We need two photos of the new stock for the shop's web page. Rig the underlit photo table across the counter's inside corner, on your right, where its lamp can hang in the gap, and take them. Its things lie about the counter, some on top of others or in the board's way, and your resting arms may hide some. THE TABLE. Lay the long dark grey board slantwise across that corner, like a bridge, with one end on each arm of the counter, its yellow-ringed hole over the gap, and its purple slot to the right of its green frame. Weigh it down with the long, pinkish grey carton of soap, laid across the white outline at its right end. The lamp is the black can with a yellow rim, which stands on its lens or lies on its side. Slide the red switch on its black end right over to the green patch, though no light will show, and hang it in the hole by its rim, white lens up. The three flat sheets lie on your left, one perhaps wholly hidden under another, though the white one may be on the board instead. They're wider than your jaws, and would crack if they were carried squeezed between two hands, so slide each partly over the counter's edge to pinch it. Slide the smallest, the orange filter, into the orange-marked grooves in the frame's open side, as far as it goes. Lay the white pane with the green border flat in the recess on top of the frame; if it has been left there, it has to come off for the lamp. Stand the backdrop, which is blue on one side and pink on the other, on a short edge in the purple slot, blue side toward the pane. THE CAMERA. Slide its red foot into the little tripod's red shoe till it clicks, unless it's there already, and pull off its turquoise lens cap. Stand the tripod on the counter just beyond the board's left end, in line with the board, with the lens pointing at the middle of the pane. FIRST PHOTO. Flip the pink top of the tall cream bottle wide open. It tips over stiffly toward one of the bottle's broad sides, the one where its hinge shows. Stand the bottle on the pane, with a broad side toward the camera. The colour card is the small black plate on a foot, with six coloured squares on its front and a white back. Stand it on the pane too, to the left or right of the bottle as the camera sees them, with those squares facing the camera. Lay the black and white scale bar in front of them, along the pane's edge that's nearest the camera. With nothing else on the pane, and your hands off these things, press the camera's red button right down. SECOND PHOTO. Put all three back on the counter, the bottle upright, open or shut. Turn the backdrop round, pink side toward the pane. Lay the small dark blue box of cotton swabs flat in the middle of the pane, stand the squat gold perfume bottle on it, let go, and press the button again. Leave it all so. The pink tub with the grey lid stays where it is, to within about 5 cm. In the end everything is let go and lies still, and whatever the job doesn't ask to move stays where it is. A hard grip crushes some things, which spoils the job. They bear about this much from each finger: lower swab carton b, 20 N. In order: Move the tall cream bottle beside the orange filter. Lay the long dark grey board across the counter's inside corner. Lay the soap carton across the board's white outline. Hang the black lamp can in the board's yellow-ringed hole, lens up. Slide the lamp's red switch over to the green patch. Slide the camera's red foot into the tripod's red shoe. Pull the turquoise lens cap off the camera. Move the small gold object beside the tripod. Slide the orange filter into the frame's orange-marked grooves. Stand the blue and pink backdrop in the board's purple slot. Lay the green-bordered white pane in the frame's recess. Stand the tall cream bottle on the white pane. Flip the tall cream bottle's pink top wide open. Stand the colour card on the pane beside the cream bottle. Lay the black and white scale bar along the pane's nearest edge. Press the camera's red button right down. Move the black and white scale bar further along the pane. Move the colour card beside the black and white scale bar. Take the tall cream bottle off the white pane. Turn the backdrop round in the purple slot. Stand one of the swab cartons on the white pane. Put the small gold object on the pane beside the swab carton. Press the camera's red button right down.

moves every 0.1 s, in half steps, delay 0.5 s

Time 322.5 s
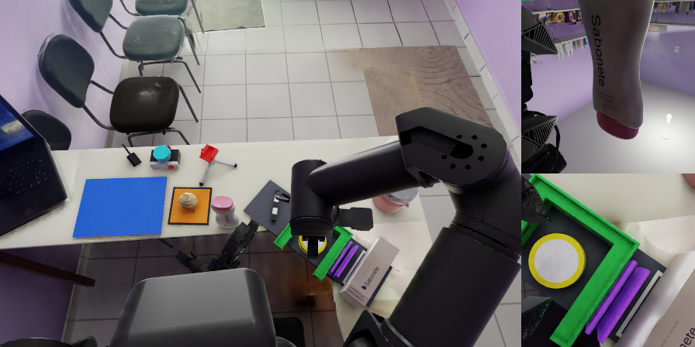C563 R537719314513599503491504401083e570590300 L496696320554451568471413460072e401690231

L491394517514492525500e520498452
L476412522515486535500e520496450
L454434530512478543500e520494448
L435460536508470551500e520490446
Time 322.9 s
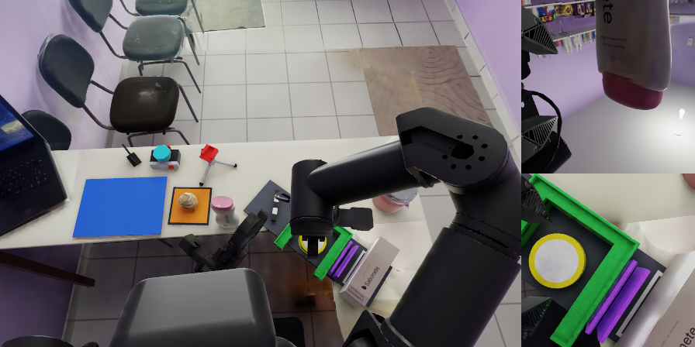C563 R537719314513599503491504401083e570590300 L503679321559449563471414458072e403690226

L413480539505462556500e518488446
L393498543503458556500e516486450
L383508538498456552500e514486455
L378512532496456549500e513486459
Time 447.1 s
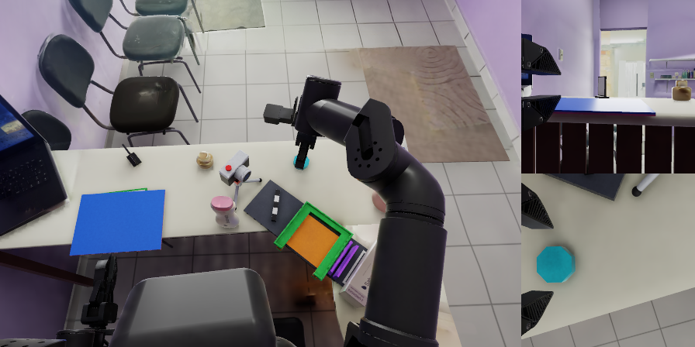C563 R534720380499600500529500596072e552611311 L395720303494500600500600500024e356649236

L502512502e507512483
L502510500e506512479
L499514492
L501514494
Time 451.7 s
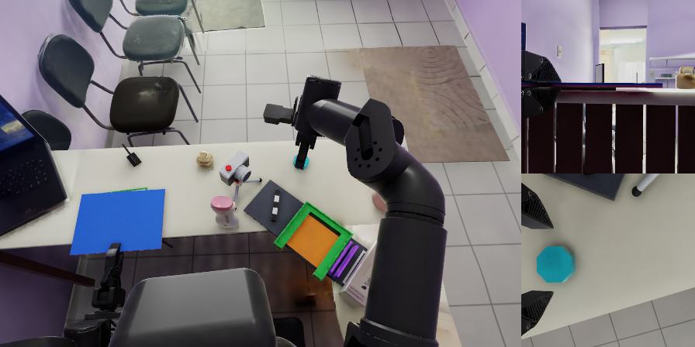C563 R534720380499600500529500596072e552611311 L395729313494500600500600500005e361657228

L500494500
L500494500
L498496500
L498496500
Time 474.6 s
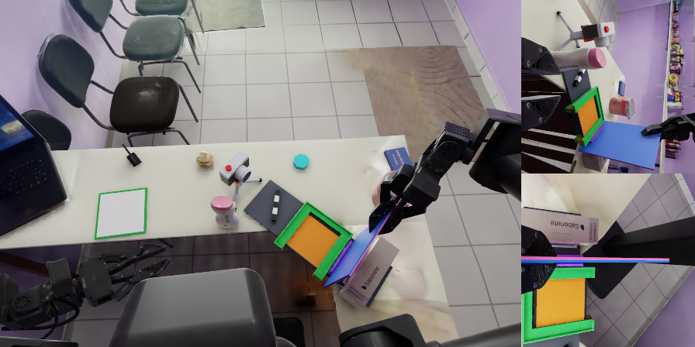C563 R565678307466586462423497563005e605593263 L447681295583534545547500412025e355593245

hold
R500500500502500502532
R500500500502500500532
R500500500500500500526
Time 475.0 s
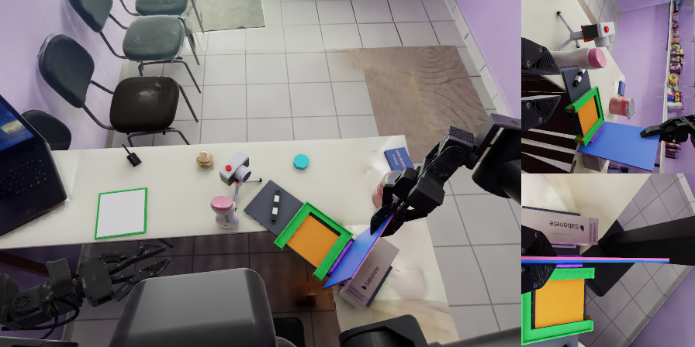C563 R566678306464585463423495563005e606594261 L447681295583534545547500412025e355593245

R500500498500500500511
hold
hold
hold
hold
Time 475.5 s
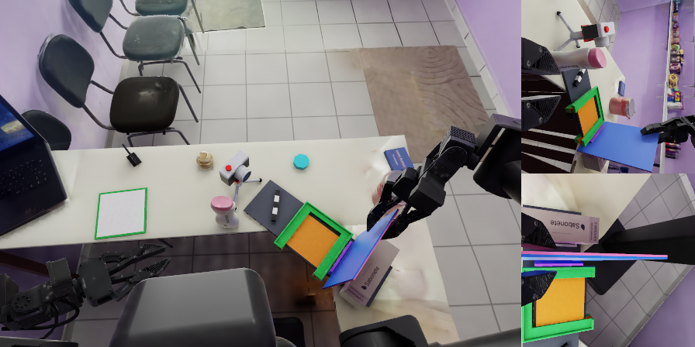C563 R566678306463586463423494563029e606595261 L447681295583534545547500412025e355593245

R513472511
R524444524
R531432535
R531430535
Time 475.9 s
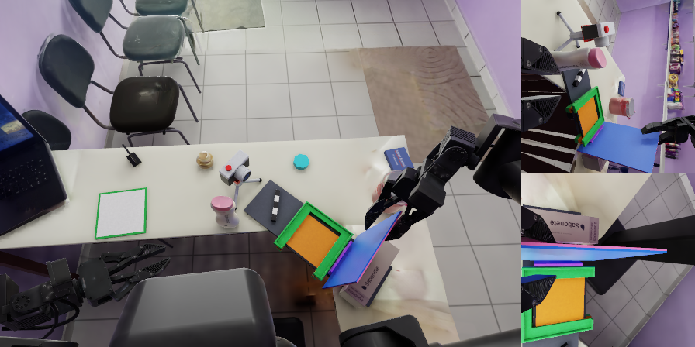C563 R566678306463586463423494563035e606594261 L447681295583534545547500412025e355593245

R531432532e472464526
R531434532e468462531
R526466518
R510494505
hold
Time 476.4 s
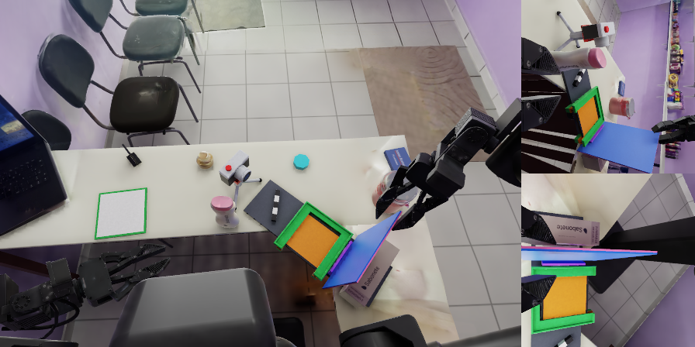C563 R570667310463585463423494563035e604591263 L447681295583534545547500412025e355593245

hold
hold
L494504504500498502500e500498502
L482520520499494506500e503498506
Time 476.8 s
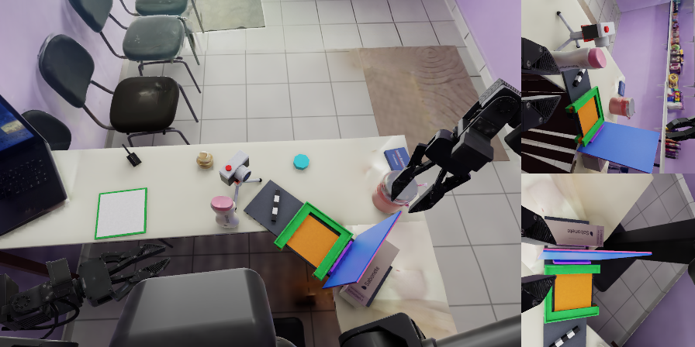C563 R575657315463586464423494563035e600586266 L447681295583534545547500412025e355593245

L461542541497490514500e503500512
L441560561496486522500e504498518
L422570579494480527500e506498524
L406576594495476531500e507500530
L391578606495472535500e507502534
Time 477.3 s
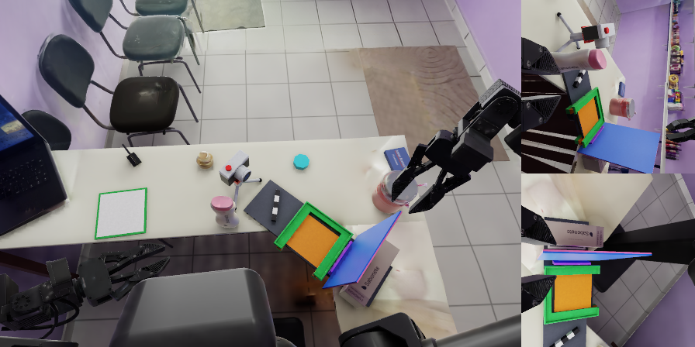C563 R575657315463586464423494563035e600586266 L446681296582535546549500413025e355593245

L375572615495468537500e509504537
L366562620493464535500e510506541
L362552622493462533500e512508545
L365538618495460531500e514512547
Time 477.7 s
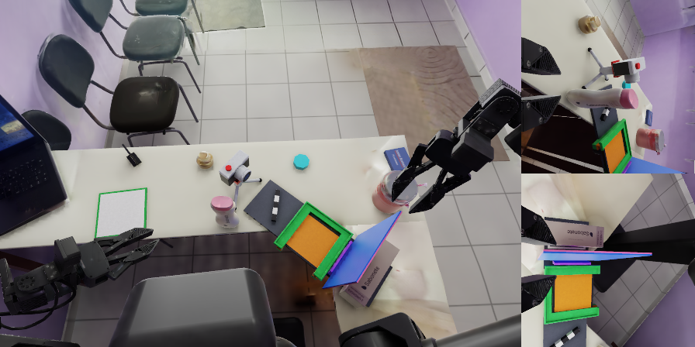C563 R575657315463586464423494563035e600586266 L432694311568550554559506420025e356593249

L373528609492458527500e514514547
L388522596490456521500e514518547
L405514584489456517500e516520547
L425514567487456509500e516522547
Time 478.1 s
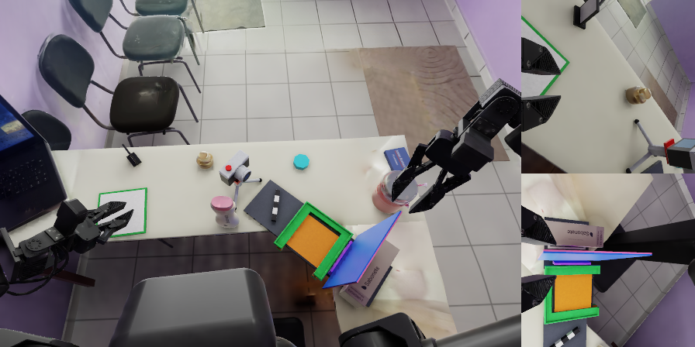C563 R575657315463586464423494563035e600586266 L404708336537567565575520437025e358594257

L452512550486458501500e518524543
L477516534484462497500e518526541
L500518520481464492500e517528539
L523518510479468486500e515528535
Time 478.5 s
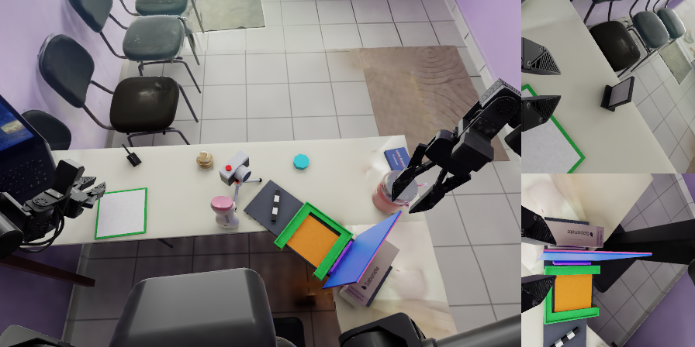C563 R575657315463586464423494563035e600586266 L377713357501575566587532463025e361596266

L540518501478472482500e515528531
L554514495480476478500e514528527
L561512491480480478500e512526523
L563508491482484479500e512524519
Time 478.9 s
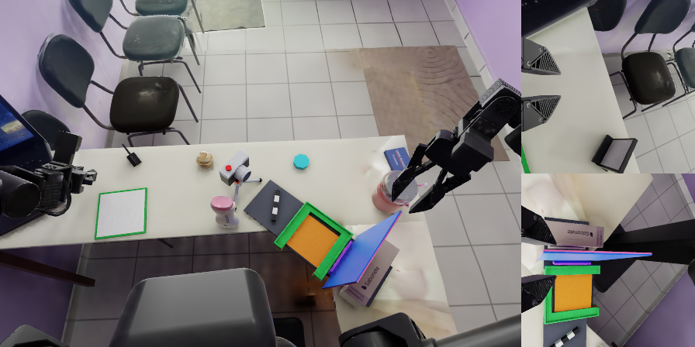C563 R575657315463586464423494563035e600586266 L367716366481582554595529488025e364601274

L561504491484488479500e509522515
L551502490489492483500e507518511
L538500493493494487500e505512508
L524502494493496493500e503508506
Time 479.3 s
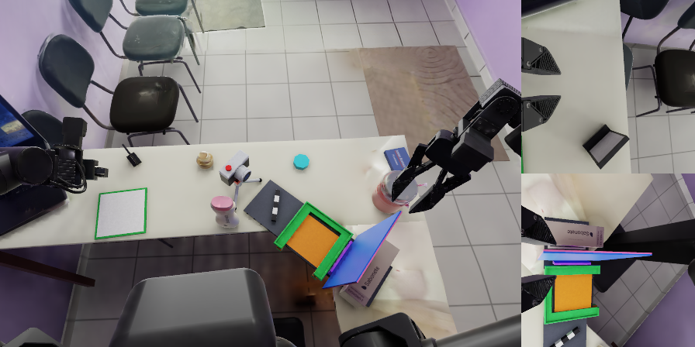C563 R575657315463586464423494563035e600586266 L376718366485592536599515505025e367606280

L506502499e502506504
hold
hold
hold
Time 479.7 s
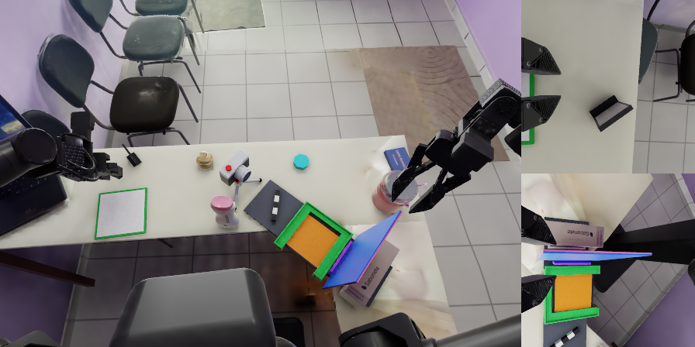C563 R575657315463586464423494563035e600586266 L388718364495597526599502512025e369610283

hold
L500512498500500500540
L500524500500500500540
L500532500500500500540
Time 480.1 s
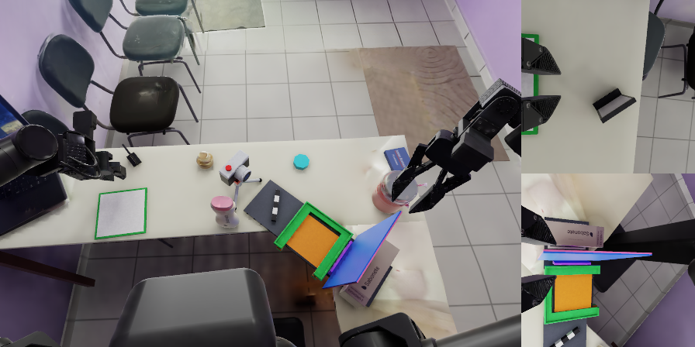C563 R575657315463586464423494563035e600586266 L390718364497597524599500513025e369611284

L500532498500500500527
L500532496500500500516
L498532498500500500508
L498526498
L498526498
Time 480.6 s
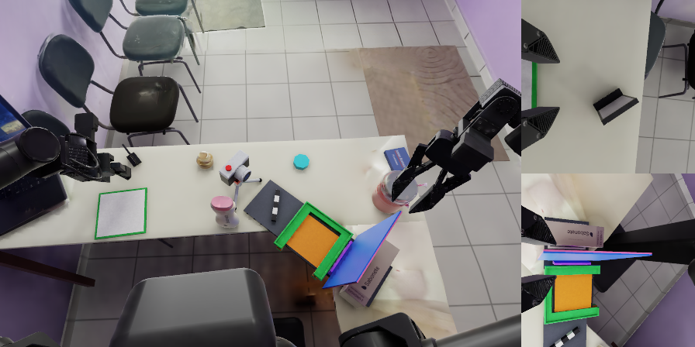C563 R575657315463586464423494563035e600586266 L390721364497597524599500513058e370612284

L500528500
L500526498
L500520498
L498514498
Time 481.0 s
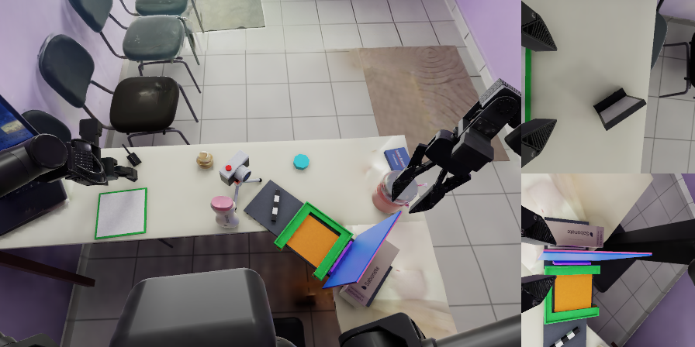C563 R575657315463586464423494563035e600586266 L390727364497597524599499513079e371614286

L499508492
L501504486
L502502480500502500500
L502502478
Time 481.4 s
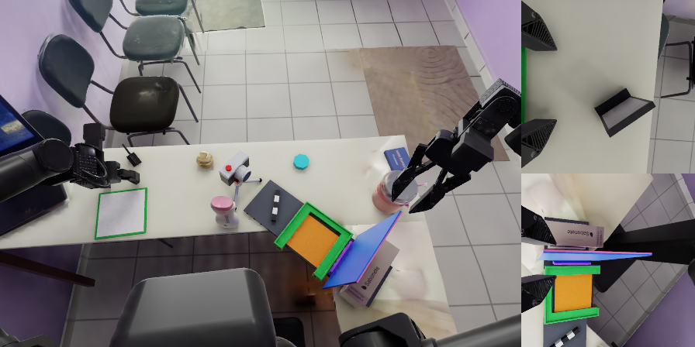C563 R575657315463586464423494563035e600586266 L390732363497597524599500513079e371617287

L502502480500504500500
L500502480
L500502482498502498500
L501502484
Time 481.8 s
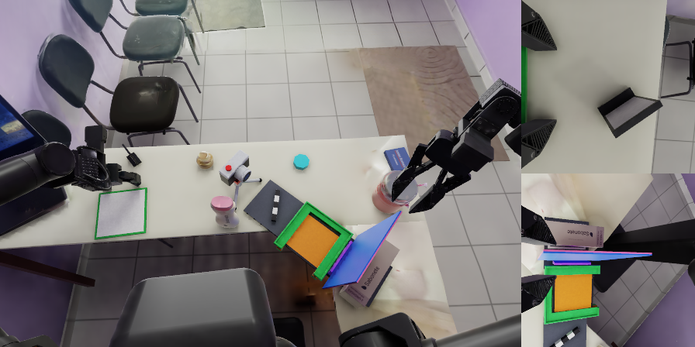C563 R575657315463586464423494563035e600586266 L391733362497597524599500513080e371617286

L501502486500502500500
L501502486500504500500
L499502486
L499502486
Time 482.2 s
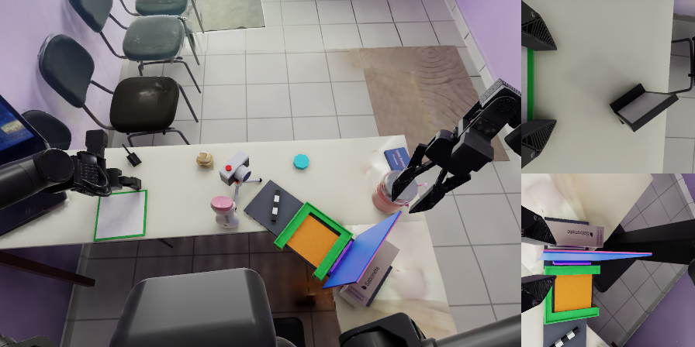C563 R575657315463586464423494563035e600586266 L392733359498597525599500510080e369617284

L499502486498502500500
L499502488
L499502488
L501502488500502500500
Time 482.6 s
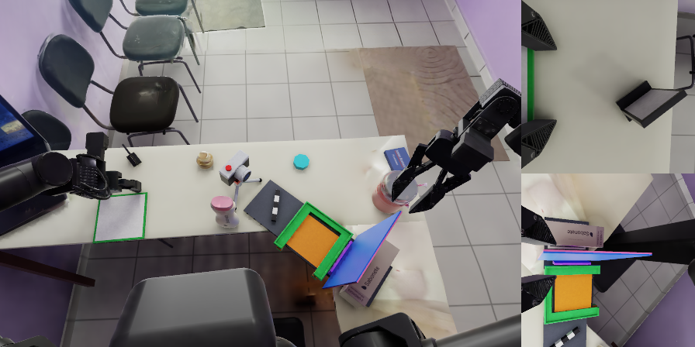C563 R575657315463586464423494563035e600586266 L392733357498597525600500508080e368617283

L499502488
L499502488
L499502488
L499502488
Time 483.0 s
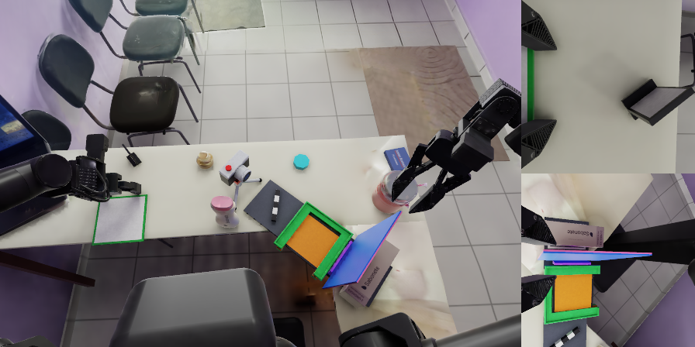C563 R575657315463586464423494563035e600586266 L392733355499597524600500507080e367616282

L497502488
L497502488
L497502492
L497502494
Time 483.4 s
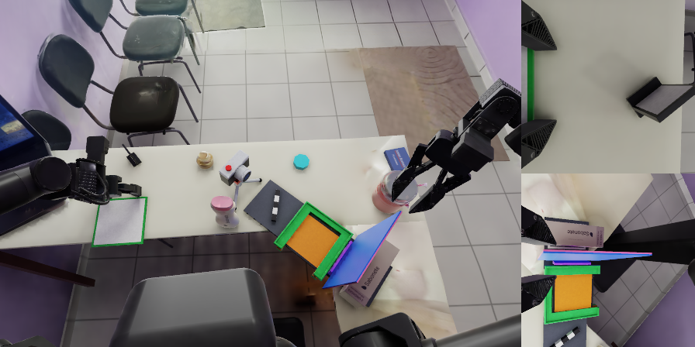C563 R575657315463586464423494563035e600586266 L393733354499597525600500506080e366616281

L498502496
L498502496
L498502496
L498502496
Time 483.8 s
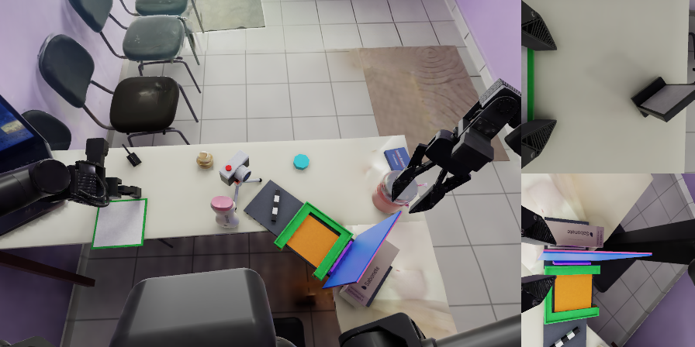C563 R575657315463586464423494563035e600586266 L393733353499597524600500506080e365616280

L498502496
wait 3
L498490500
L498478502
L501468508
L503462514
L503470514
L503470514
L503468510
L505462510
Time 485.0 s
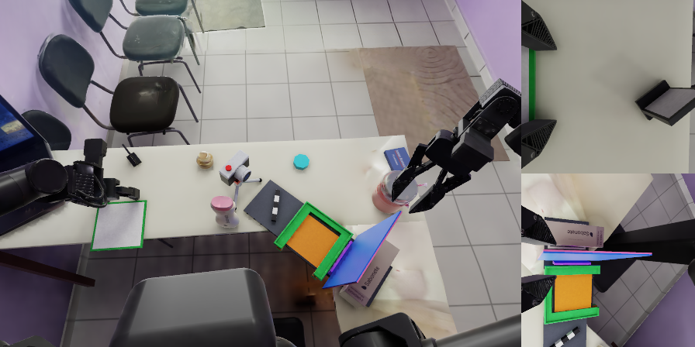C563 R575657315463586464423494563035e600586266 L392731351498597523600500506080e365615279

L505462510
L505462510
L503474510
L503484512
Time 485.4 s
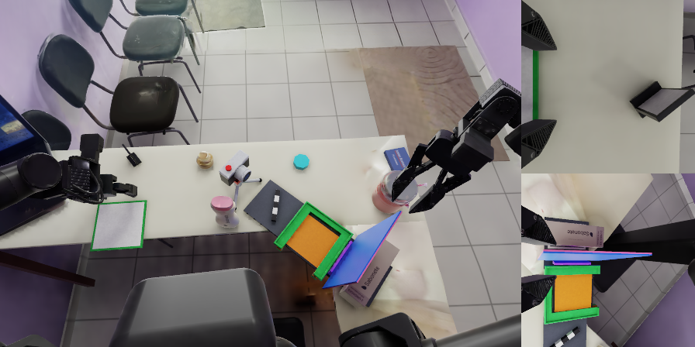C563 R575657315463586464423494563035e600586266 L392726351498597523600500506080e364613278

L503492508
L505492508
L503492508
L503492508
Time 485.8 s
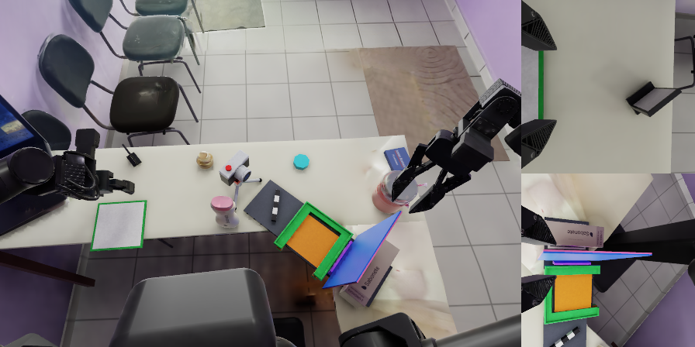C563 R575657315463586464423494563035e600586266 L392721352498597523600500506080e363611276

L503496506
L502498504
hold
hold
hold
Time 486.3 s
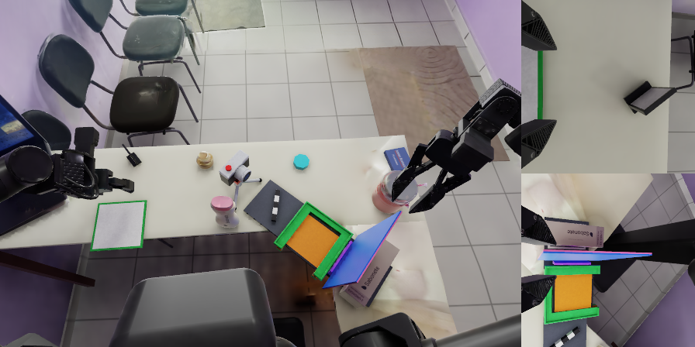C563 R575657315463586464423494563035e600586266 L392720352499597524600500506080e363611276

L500500500e500500498
L496502500501498494500e493504489
L492506499507496485500e482510473
L481512494510492479500e472516456
L479512488512490475500e467522445
L477506488514490471500e466526433
L475502484517490466500e465532421
L472500480521488466500e468536408
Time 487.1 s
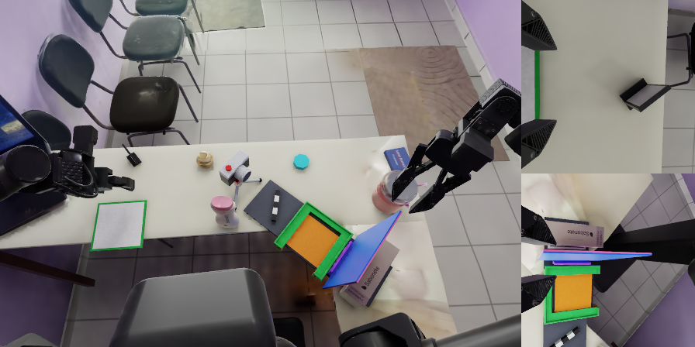C563 R575657315463586464423494563035e600586266 L393719353502597526600496507080e362612274

L474496472523488464500e471538400
L475488464527490462500e479540393
L472482458529490463500e487540389
L473480446529492465500e497540388
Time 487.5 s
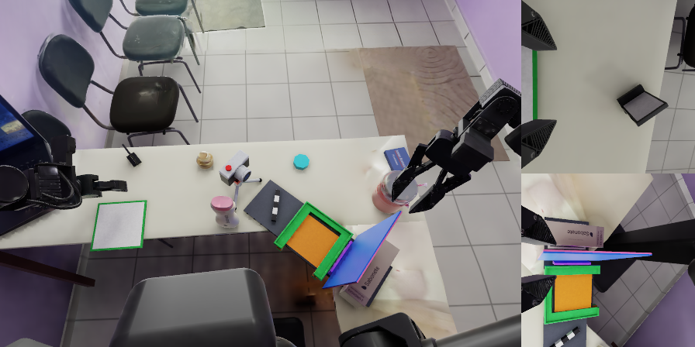C563 R575657315463586464423494563035e600586266 L389720352520591536596475510080e356616263

L481474439529494467500e506544387
L485460445533494467500e515544392
L489454445534496471500e523540398
L492462434530498475500e530538403
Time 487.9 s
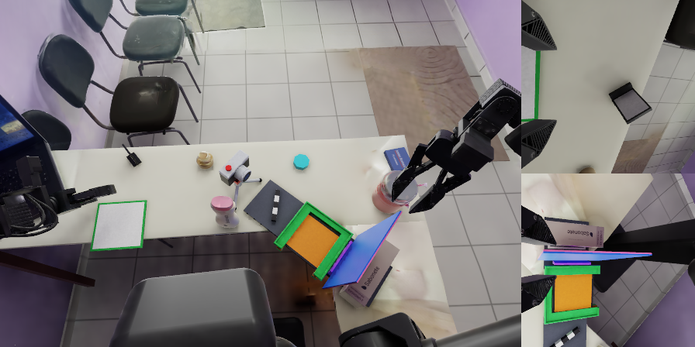C563 R575657315463586464423494563035e600586266 L385717349540574555585448507080e351624243

L498460434528498480500e533534413
L501464438527498482500e534528423
L503470442523498484500e533524437
L504478450517500489500e530518449
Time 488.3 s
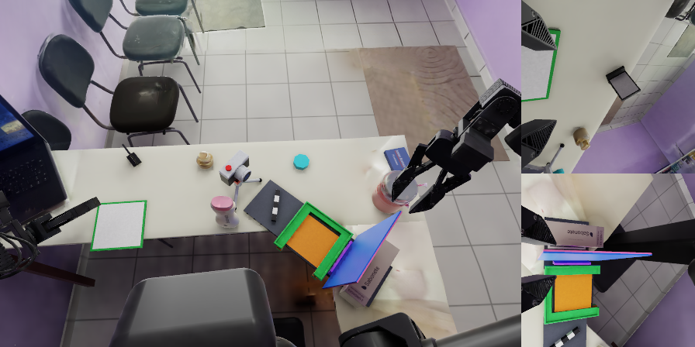C563 R575657315463586464423494563035e600586266 L382710337553548570571430494080e352632222

L505484461513500493500e523514464
L502492480508498495500e514508479
L503498490e507504491
L502500496
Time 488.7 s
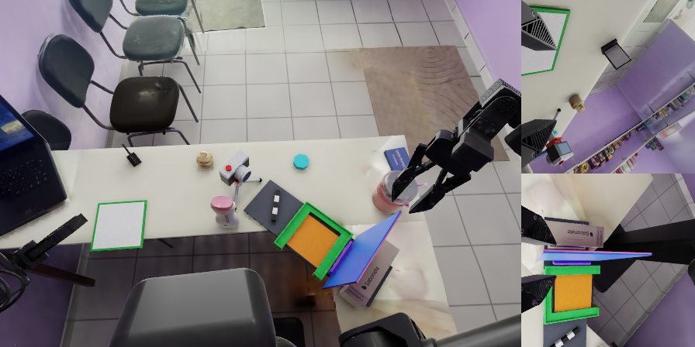C563 R575657315463586464423494563035e600586266 L383701325559524577560423478080e358638205

hold
hold
hold
hold
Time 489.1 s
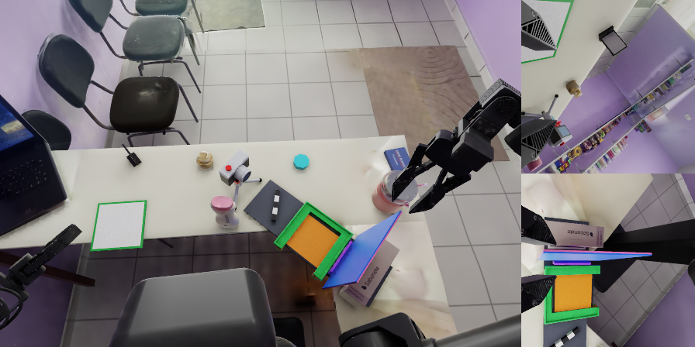C563 R575657315463586464423494563035e600586266 L383698319560515579556422472080e362640199

hold
L499512490497494492500e509508489
L495538468494474472500e537530461
L501572446489452447500e573558434
L522598434486440429500e604578423
L549604440487442423500e621582434
L565586458492450432500e615572454
L555554481494468454500e578548475
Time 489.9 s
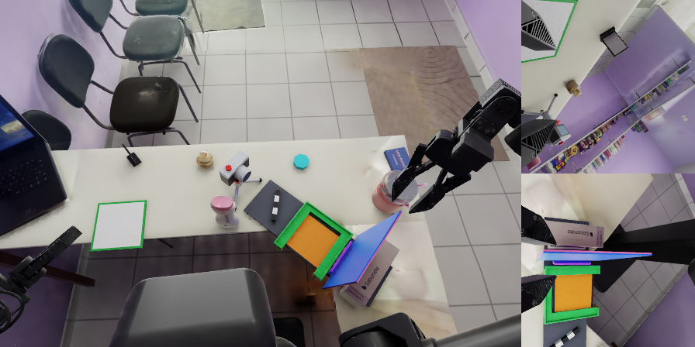C563 R575657315463586464423494563035e600586266 L383700317557513581553419475080e365643196

L528518498498488480500e536522493
L504500504
L500498504
hold
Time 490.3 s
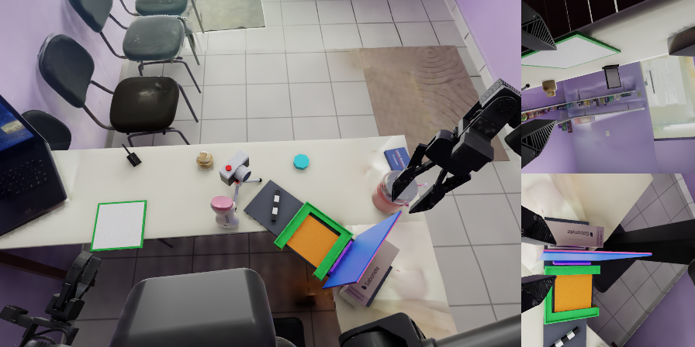C563 R575657315463586464423494563035e600586266 L389718304524501597514401498080e383655183

hold
L501510508500500500460
L501522512500500500460
L501526514500500500460
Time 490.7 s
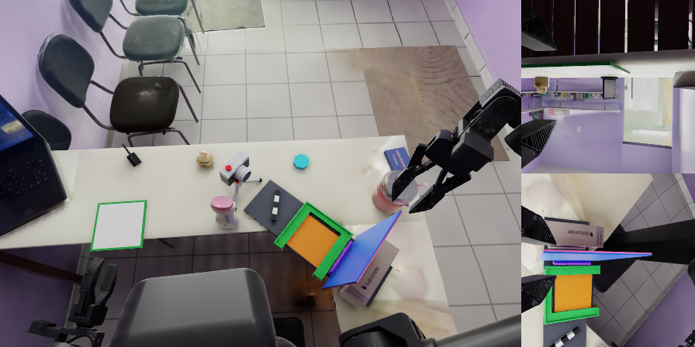C563 R575657315463586464423494563035e600586266 L394723303514500599500400500080e392660181

L501526514502500500469
L503524514502500500481
L503520512500500500490
L503510516
L502502520
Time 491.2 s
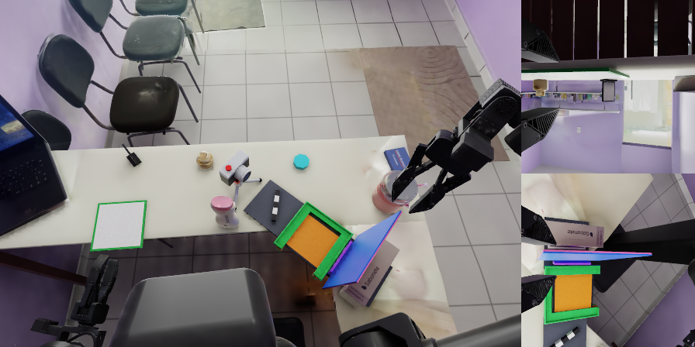C563 R575657315463586464423494563035e600586266 L394726304514501599500400501049e392662182

L502500520
L504500518
L503500516
L501500516
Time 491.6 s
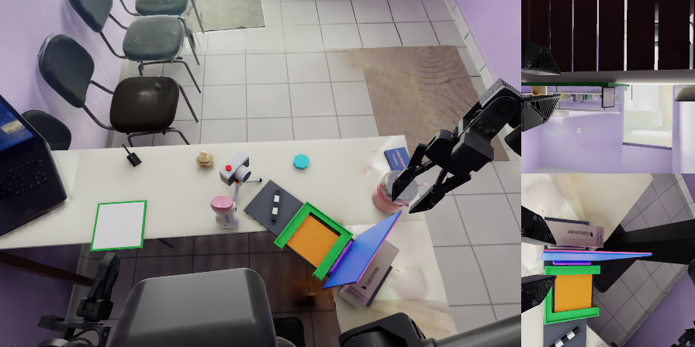C563 R575657315463586464423494563035e600586266 L394730306514500599500400500025e392666185

L501500512
L499500506500500500475
L498502502500500500475
L498502500500500500484
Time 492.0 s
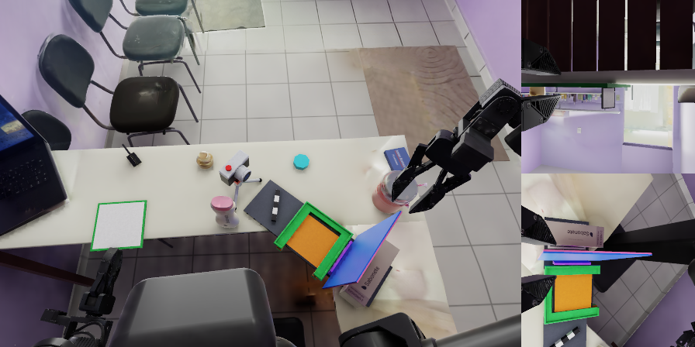C563 R575657315463586464423494563035e600586266 L395730310515500599500400500024e392668187

L500500502500500500495
L500500502500500500495
L500500500500500500495
L500488500
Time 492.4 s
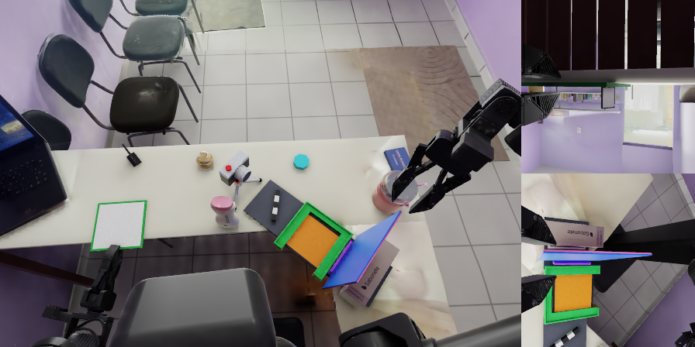C563 R575657315463586464423494563035e600586266 L395730312515500599500400500011e392669188

L500476500
L498468500
L498472498
L498484498
L498496498
hold
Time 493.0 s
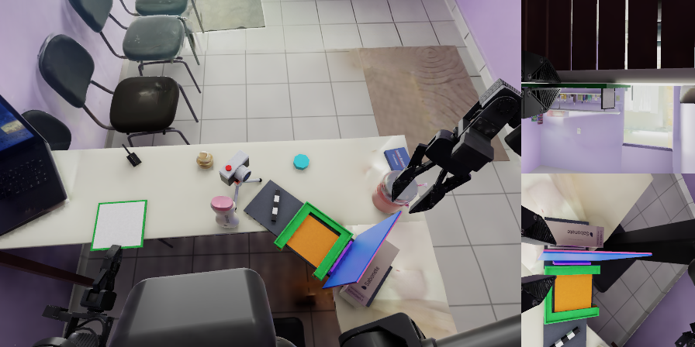C563 R575657315463586464423494563035e600586266 L395729312515500599499400500005e392668188

hold
L523498490502506502495e498494496
L585494465504520504495e495484488
L666486426508536501495e492470479
